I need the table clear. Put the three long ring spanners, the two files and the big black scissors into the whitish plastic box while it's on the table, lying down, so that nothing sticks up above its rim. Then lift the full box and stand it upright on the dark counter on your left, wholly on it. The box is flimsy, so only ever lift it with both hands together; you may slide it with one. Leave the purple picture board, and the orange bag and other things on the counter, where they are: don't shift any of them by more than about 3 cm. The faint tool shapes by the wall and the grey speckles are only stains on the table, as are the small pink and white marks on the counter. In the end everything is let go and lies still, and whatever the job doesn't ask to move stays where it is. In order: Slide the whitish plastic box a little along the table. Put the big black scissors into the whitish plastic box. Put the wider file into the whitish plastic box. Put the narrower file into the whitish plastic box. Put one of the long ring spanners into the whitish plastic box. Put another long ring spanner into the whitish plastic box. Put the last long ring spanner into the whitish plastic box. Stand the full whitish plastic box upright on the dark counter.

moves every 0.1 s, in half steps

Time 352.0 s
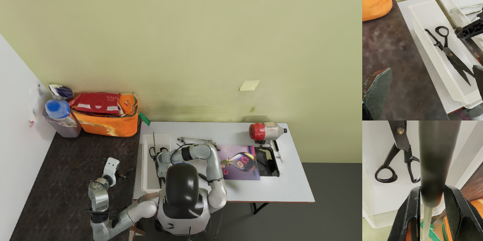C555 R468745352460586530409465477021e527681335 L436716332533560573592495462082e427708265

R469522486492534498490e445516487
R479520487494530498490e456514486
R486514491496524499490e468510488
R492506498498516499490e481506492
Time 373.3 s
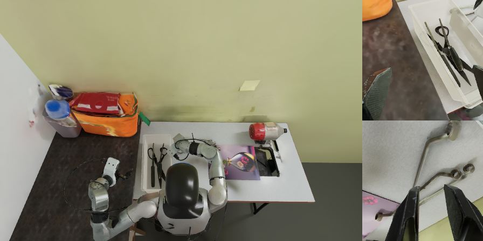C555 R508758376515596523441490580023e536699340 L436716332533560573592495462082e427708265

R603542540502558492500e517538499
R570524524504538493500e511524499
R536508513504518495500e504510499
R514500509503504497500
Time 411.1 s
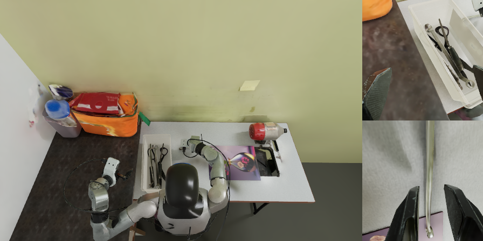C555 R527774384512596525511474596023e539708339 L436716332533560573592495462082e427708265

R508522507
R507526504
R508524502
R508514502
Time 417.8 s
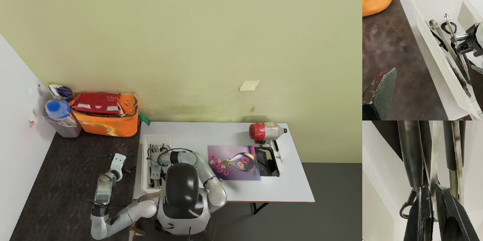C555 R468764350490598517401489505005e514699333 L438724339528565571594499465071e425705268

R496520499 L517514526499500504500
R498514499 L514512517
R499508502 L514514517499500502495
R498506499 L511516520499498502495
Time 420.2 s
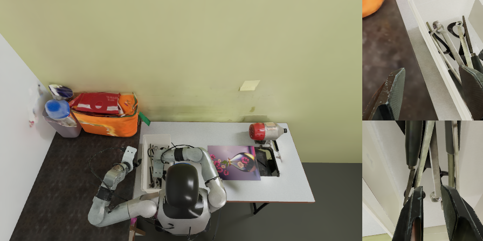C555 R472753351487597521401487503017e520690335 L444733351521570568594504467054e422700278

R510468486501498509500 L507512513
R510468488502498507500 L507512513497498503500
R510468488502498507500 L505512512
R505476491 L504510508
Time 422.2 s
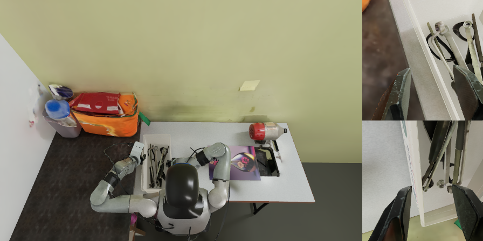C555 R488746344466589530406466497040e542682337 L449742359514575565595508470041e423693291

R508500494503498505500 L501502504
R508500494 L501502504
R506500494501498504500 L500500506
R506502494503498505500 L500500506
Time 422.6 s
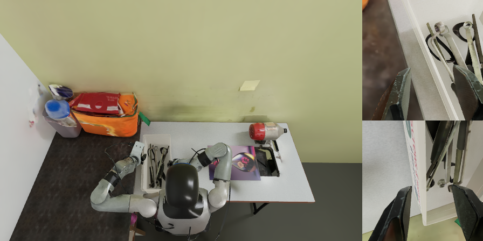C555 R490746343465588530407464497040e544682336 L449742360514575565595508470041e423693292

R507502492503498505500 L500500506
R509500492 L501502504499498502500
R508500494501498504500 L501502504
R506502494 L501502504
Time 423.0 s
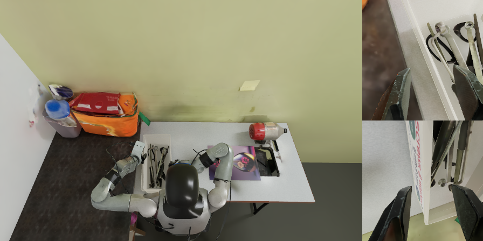C555 R491747343463587531408462496040e546682336 L449743361513575565595509470041e424692293

R507502492503496505500 L501500504
R507502492 L501500504
R504500495
hold
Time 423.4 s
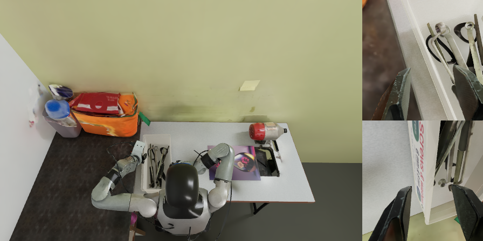C555 R492747342461587532408461495040e547682336 L449743361513575564595509470041e424692294

hold
hold
hold
hold
hold
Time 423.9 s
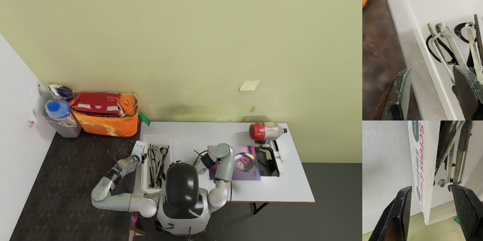C555 R492747342461586532408461494040e547683336 L449743361513575565595509471041e424692294

hold
hold
R495506503 L503508505
R492512506 L503516509
R489514509 L503522511
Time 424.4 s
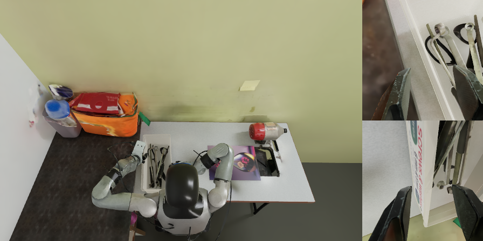C555 R491748342460586531409460494040e546684337 L450745362513575564595508471041e424691295

R490514512 L501522511
R491514510 L501520511501502503500
R491514508 L501516509
R493514508 L500516506
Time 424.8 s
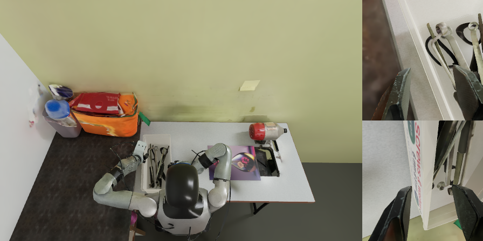C555 R490751343460586531409460494040e544685338 L450748364513575565595509471041e425691298

R494514506 L500514506
R494514505 L500514506
R494512505 L501512504
R496510505 L499512504
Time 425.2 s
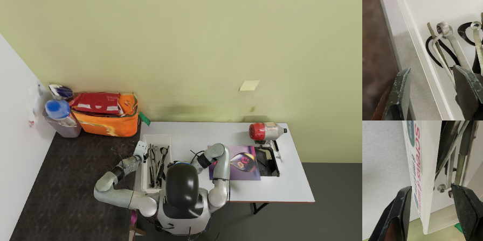C555 R489753343460586531409460494040e543687338 L450750365513575565595509471041e426691300

R496510507 L499510504
R496510505 L501510504
R496510505 L501510503
R497508503 L499508502
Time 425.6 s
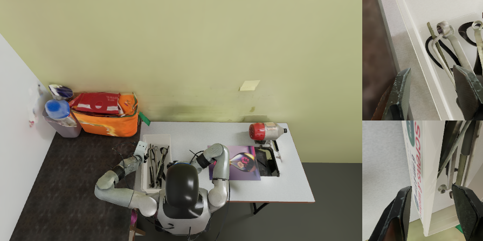C555 R488754344460586531409460494040e542688338 L450752365513575565595509471041e426691302

R497508503502498501492 L499508502502500501494
R497510503502498501492 L499510502501500503494
R497510503 L501512503
R495510503 L499510504
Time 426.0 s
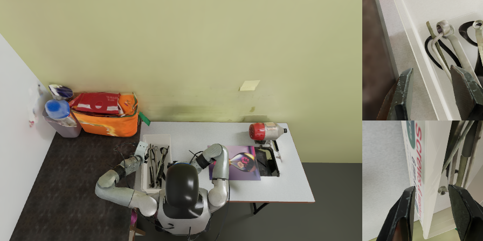C555 R488756345460586531409460493032e542689339 L451754366513575565595509471036e427691303

R496510505 L499510504
R496508505 L499508504
R499504504500500500468 L499504502500502500465
R498502499500500500468 L498502499500502500465e497508497
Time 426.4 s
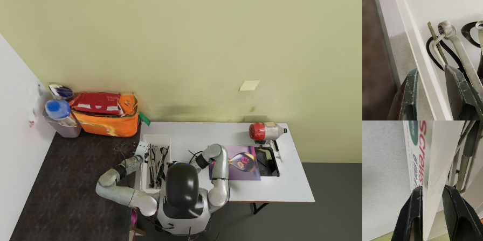C555 R487757345459586532409459493016e541690339 L450754367512575566596509472023e427691304

R499502497500500500483 L498502499500502500478
R502502501499500497487 L501502498499504502478
R502502501499500497487 L501502498499504504479
R503502499499500497487 L501502496
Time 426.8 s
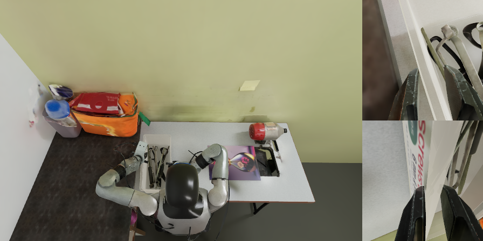C555 R487757345459585532409459493014e541690339 L450754367512574566596510472023e427691303

hold
hold
hold
hold
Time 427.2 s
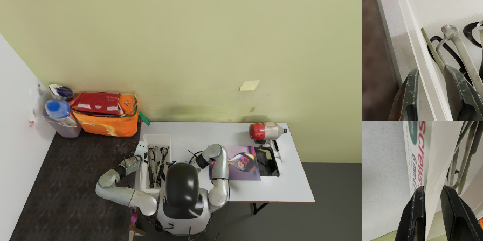C555 R487757345459586532409459493014e541690339 L450754367512574566595510471023e427691303

R500490500 L501490498
R500476500 L501476498
R496448499 L500448500
R492420506503504503490 L500422506503502497490
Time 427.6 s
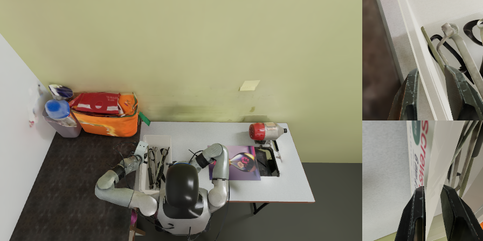C555 R487753343461587529408461493014e542687338 L450751365512576563594511469023e426691301

R486402510507506504490 L498404512504502495490
R486400506505508504490 L499402510
R486398506503508503490 L498402508501502496490
R486398504503508505490 L496400507
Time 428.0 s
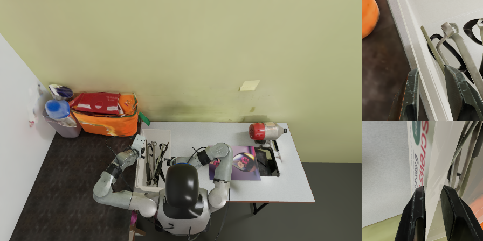C555 R486738343463588531408462495014e544678335 L449735366514576563593511466023e425689298

R475398507503506505490 L483400507
R465400510505504506490 L473400506504498495490
R474430511505504506490 L479432506506498495490
R484460512504504508490 L489460507507498498490
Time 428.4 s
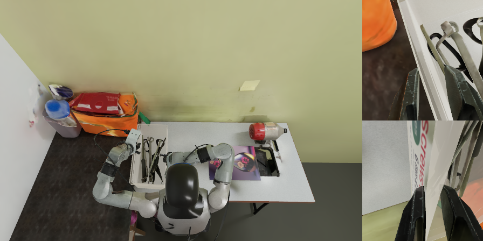C555 R482726343463588531407462496014e544672332 L445724366514577562593510466023e426687298

R493480510504504508490 L501478509508500496490
R494480513505504506490 L501480511508500496490
R495480515505506506490 L500478513509498497490
R495482515505504506490 L503480511509498497490
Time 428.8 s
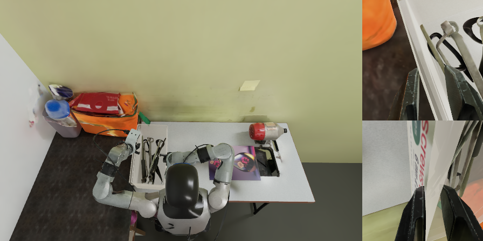C555 R482725343463588530407462496014e543672332 L445724366515578561593509465023e426687298

R494482513506504506490 L503480511509498497490
R495482515506504506490 L505480512509498497490
R484482510506504506490 L494480506509498497490
R474482504506504506490 L483480501509498497490
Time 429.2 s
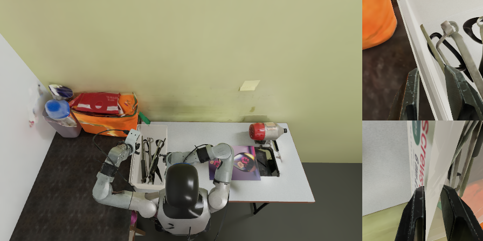C555 R481726342463588530407463496014e542672332 L444724365515578561594509466023e426688297

R468482503506506506490 L475478499509498497490
R466480502504506508490 L473476498509500499490
R466478502504506508490 L473476498511500499490
R466478502506506508490 L473476500511498499490
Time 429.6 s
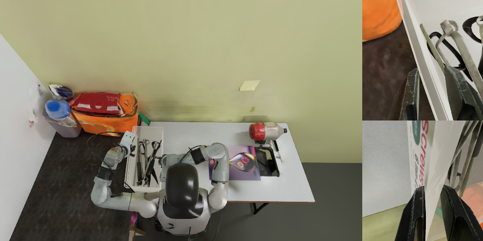C555 R476726340463588530407463495014e537672332 L439724362515578560594508466023e424690294

R469478505506506508490 L478476504511500499490
R469480507506506508490 L478476504511500499490
R467480506504504508490 L474478502511500499490
R465480504504504508490 L472478502513500498490
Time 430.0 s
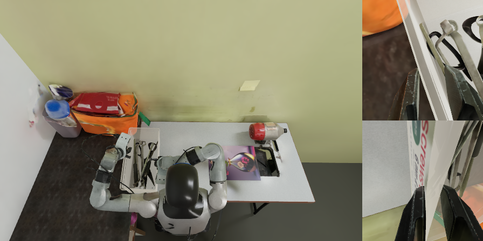C555 R471726338463588530407463494014e531672332 L434724360515579560594508467023e423692292

R465478504504506508490 L472476502513500500490
R463478503506506508490 L474476504513500500490
R463478505506506508490 L474474504512500502490
R469480507504506508490 L477476506513500500490
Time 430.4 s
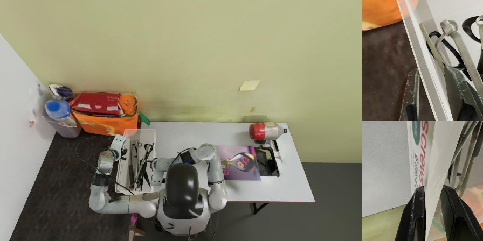C555 R466726336463588531407464494014e526672330 L429724358514578561595507468023e423693289

R468480509503506509490 L475478507512500502490
R465480510503506509490 L474478511512502502490
R462480513504506508490 L471478512512502502490
R462478513504504508490 L469476513515502500490
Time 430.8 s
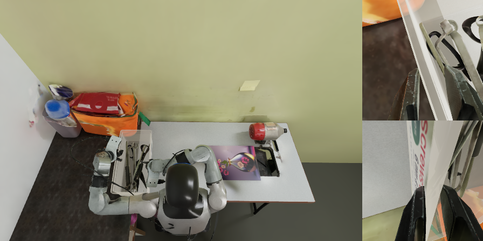C555 R461726335463588530407464494014e521673329 L424724356514579560595507470023e423694288

R460478513504504508490 L469478513515502500490
R460480513503504509490 L469478513514502502490
R466478515503504509490 L476476516514504502490
R466478515503504509490 L476478516512504502490
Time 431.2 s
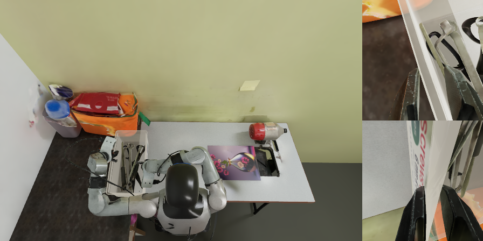C555 R456727334463588530407463494013e517675328 L418725355514578561595506471023e422695287

R464480516506504508490 L474478515512504502490
R461480517506504508490 L470480516513504504490
R461480517504502508490 L470480516513504504490
R461480517504502508490 L469480518511504504490
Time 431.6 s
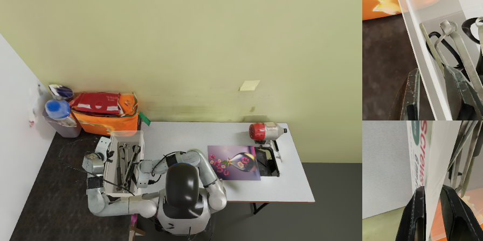C555 R450727334463588530407463493013e512677326 L412725355513578561596506472023e422695287

R461478519504502508490 L469480518511504504490
R467478519504504508490 L475478520511504504490
R467480517504504508490 L478482518511504504490
R466482517504504508490 L476484518511506504490
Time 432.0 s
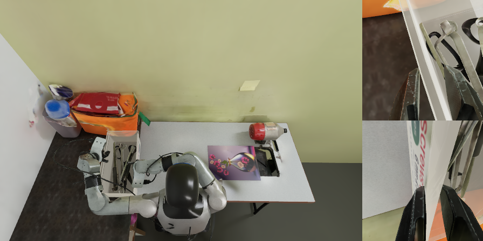C555 R445728334463588530407463492013e508679323 L407725355513578562596506473022e423694288

R463482518504504508490 L472484516511506504490
R462482520504502508490 L471484518511506504490
R462482520504502508490 L471484518513504504490
R470480522504504508490 L480484519513504504490
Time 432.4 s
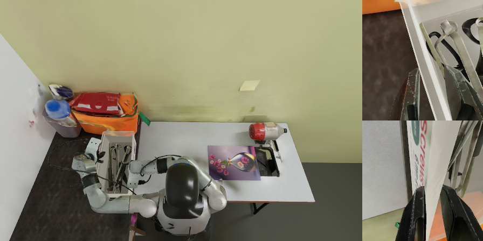C555 R439729334462588530407463492013e503682320 L401726355512578562596506474022e423693290

R473484521504504508490 L481486519511506504490
R473488521504504508490 L483490522511508504490
R470490522504504508490 L479494521512506502490
R478492523506504508490 L486496519514506502490
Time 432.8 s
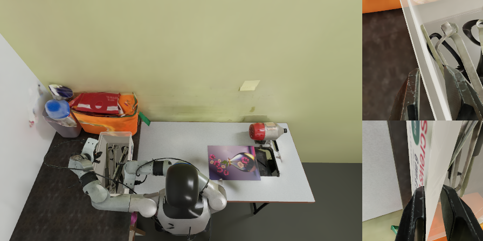C555 R435730334462588530408462492014e499686316 L397727355511578562596507474022e424692293

R485494522505504506490 L491500516512504502490
R492496519505502506519 L498500514510504501522
R496494520505504506519 L501500511506504500522
R500498513501502503514 L500500506503500499516
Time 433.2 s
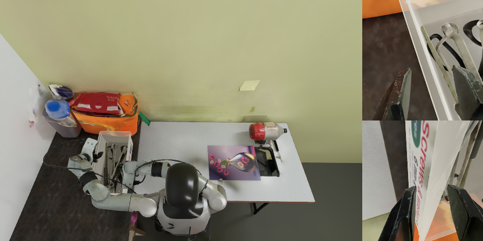C555 R433730334460587530408461490030e497688314 L396727356512576564595509472040e424692294

R500494519501506503500 L501494509
R500492519501504503500 L503494509
R502494515 L502494507
R503494511 L502496507
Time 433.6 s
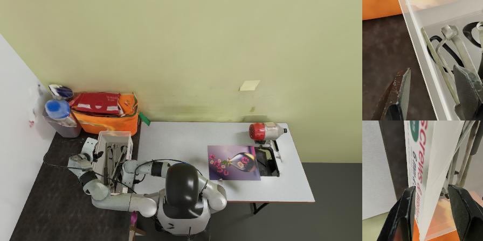C555 R433729335460586530408461491031e497688313 L396727357512575565596509472042e424692294

R516466496 L500464494
R529438482 L495434482
R539426462 L492412470
R539432447495496496500 L488414465
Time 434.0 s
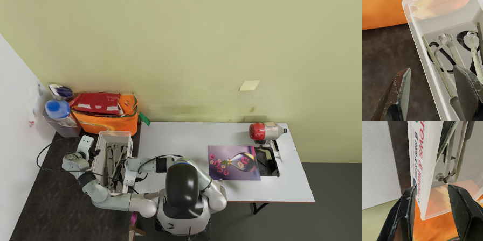C555 R438718335460585534409460492031e503679317 L396715355513573567595509471042e424691294

R523460459494498498500 L493444477
R509486471 L494478486
R500500485 L498500493
R499498489
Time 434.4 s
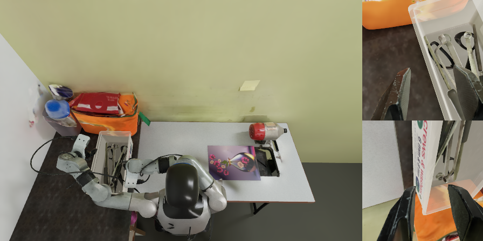C555 R440715332460586533408461492031e505675318 L395710352512574566596509473042e425689296

R498496493
R498496493
R497496495
hold
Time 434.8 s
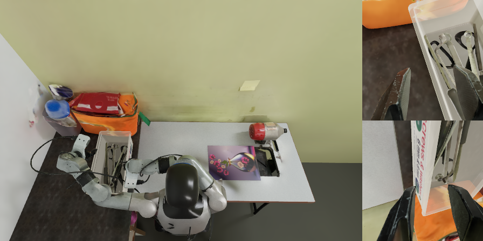C555 R440714331460586532409460492031e505675318 L395710352512574566596509473042e425689296

hold
hold
hold
hold
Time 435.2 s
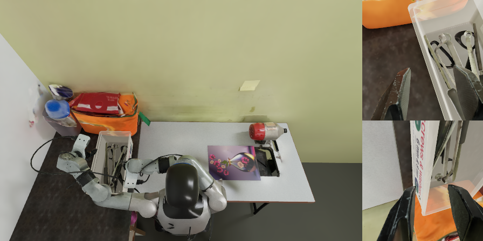C555 R440714331460586532409460493031e505675318 L395710352512574566596509472042e425689296

hold
hold
hold
hold
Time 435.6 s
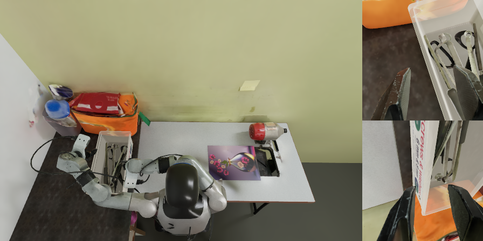C555 R440714331460586532409460493031e505675318 L395710352512574566596509472042e425689295

hold
hold
hold
hold
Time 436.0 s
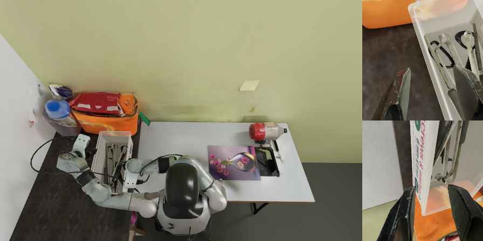C555 R440714331460586532409460493031e505675318 L395710352512574566596509473042e425689295

done
